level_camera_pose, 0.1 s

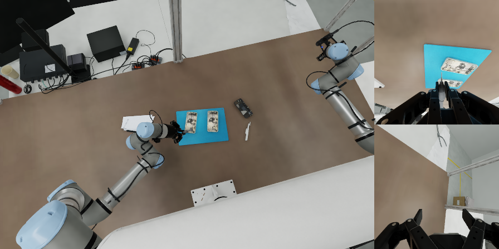R 869 1070 792, 45 70 55, 67 -67 31, 88. L -11 1210 314, 59 79 15, -21 -3 98, 16. Camera 1337, 1 96 29, 100 -1 0
R717767448545570555567433531088 L497802329559579515479497598016

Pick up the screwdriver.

L499800331562577515476500597000
